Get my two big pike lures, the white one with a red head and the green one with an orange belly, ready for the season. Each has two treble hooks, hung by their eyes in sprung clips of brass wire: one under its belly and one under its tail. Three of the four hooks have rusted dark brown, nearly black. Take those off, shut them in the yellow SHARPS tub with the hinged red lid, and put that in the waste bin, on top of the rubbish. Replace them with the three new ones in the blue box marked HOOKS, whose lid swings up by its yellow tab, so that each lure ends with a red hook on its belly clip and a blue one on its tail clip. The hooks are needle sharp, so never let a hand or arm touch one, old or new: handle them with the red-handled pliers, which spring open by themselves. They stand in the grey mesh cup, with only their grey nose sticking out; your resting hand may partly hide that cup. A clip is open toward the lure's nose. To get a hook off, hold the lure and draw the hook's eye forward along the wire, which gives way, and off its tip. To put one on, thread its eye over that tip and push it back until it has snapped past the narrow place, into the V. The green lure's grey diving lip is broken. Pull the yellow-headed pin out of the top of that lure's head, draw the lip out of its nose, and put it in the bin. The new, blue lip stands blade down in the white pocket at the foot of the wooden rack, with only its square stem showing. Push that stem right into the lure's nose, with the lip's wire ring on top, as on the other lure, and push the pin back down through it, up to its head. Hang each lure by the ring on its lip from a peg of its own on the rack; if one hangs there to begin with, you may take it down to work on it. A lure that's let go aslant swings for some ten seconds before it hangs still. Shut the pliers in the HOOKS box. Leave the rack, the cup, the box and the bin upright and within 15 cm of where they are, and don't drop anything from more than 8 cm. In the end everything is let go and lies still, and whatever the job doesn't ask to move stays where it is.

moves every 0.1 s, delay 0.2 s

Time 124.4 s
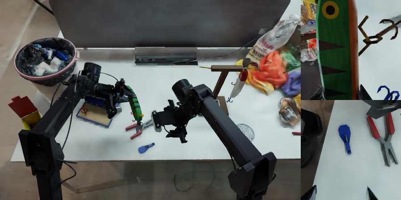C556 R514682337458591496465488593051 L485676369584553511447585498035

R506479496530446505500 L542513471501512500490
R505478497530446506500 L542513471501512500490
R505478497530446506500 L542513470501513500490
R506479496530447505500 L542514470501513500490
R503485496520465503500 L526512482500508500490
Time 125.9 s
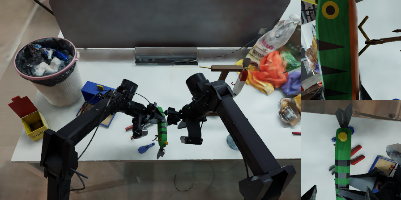C556 R518671336452588500413452492051 L511684349584553489448585512035

hold
hold
hold
hold
hold
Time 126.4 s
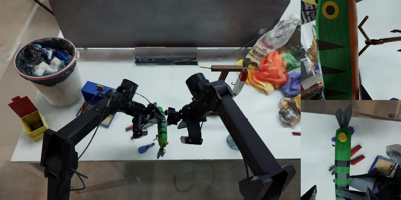C556 R518671336452587500413452492051 L512684349584553489448585513035

hold
hold
hold
hold
hold
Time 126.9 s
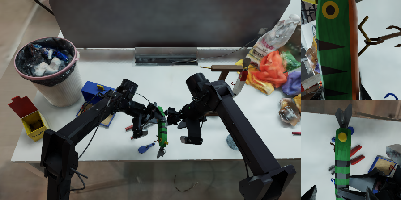C556 R518671336452587500413452492051 L512684349584553489449585513035

hold
hold
hold
hold
hold
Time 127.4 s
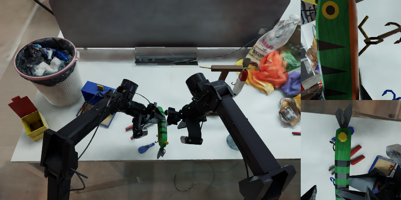C556 R518671336452587500413452492051 L512684349584553489449585513035

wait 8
R495509500500499501500
R491518500500498502500
R488522501
R487520503502498502500
R491512503
R492510502
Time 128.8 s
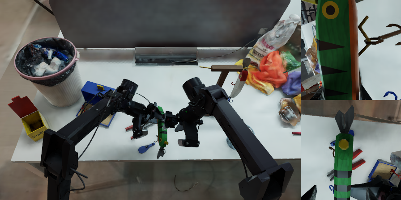C556 R515678335450587498414450490051 L512684349584553489449585513035

R493510501
R492511501
R495507502
R496507502
R496509501
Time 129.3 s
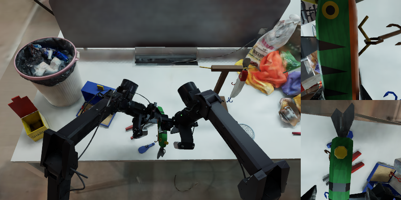C556 R512682335449586499415449488051 L512684349584553489449585513035

R495510501
R495510501
R496509502
R498508502
R499506502
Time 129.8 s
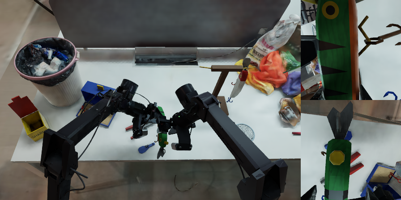C556 R511684335449586499415449488051 L512684349584553489449585513035

R500506501
R500505501
R500505502499501499460
R500504502500501499460
R500502501500501499462
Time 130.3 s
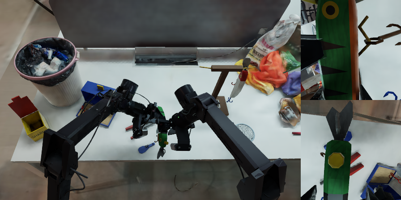C556 R510685335449586499415449489038 L512684349584553489449585513035

R499499500500500500477
R499499500500500500477
R499499500500500500477
hold
hold
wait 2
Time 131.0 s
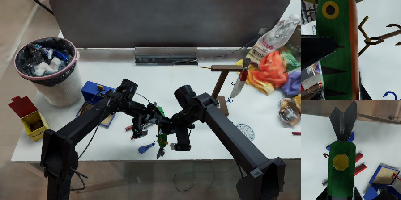C556 R511686336450587499414450490024 L512684349584553488449585512035

L500501500501500500517
L500501500501500500517
L500501500501500500515
L498501500
L497501501
L498500501
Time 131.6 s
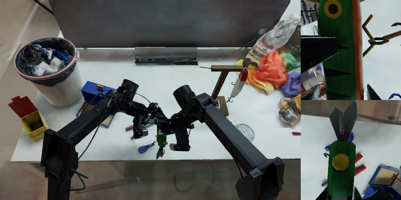C556 R510686335450587499414450489024 L512684349584552488449585513051

hold
hold
hold
L486493502
L474485504
L466479503
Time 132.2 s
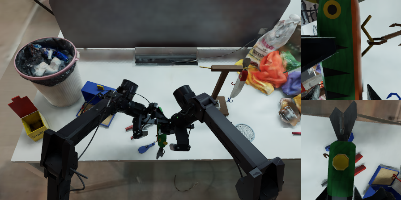C556 R510686335450587499414450489024 L511684349584553488449585514051

L465477502
R504499502495511499490 L480486498
R509499504489522497490 L494495496
R513499505486530495490 L502499495
R515499505485532493490 L502499497
